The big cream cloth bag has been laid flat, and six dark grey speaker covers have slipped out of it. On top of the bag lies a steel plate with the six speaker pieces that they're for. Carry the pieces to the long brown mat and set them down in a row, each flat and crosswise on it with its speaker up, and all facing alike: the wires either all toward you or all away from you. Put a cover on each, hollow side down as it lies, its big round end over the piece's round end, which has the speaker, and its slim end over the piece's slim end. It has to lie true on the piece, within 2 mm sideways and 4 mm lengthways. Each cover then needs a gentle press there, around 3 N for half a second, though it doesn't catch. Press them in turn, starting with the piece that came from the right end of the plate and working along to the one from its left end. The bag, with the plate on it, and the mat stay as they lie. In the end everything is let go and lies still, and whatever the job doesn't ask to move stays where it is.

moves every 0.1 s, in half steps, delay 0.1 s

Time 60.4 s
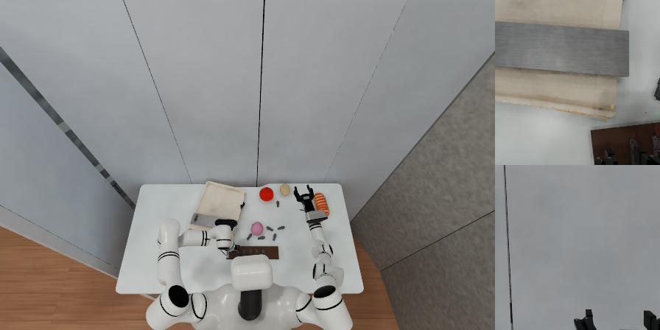C557 R567808414480497598598509520063e571771300 L473839347503598518600498491028e423737325

L428466544502504500500
L436470538502502498500
L460480525
L455486526500500500500
L449486532500506498500
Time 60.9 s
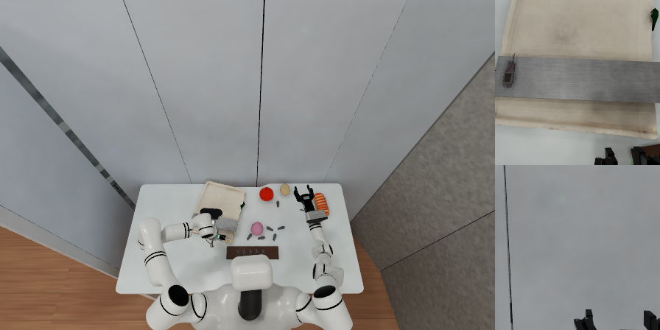C557 R567808414480497598598509520063e571771300 L460833354505598518599497486028e411728322

L430484544502502498500
L456490524
L455496526500498500500
L449498532500504498500
L430498540502502500500
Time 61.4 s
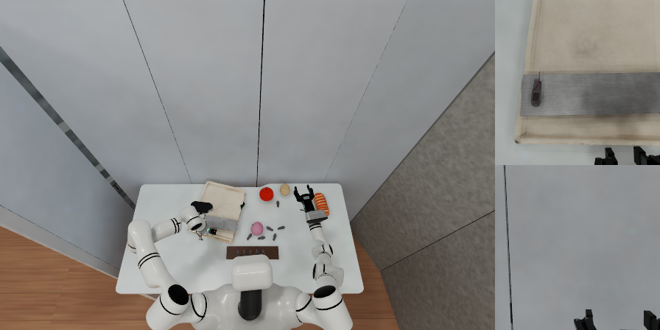C557 R567808414480497598598509520063e571771300 L447831363507598518598496481028e405725319

L458500522
L462504523500500498500
L455508530500506498500
L447512527
L464510521498500498500
